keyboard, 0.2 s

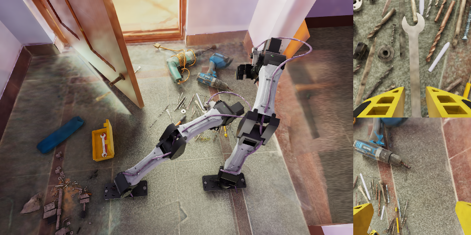R 334 702 589, 2 87 49, 100 1 -7, 94. L 168 902 452, -14 91 39, 94 0 33, 23. Camera 964, -1 88 47, 100 1 0

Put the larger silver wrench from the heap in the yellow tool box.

L> x23
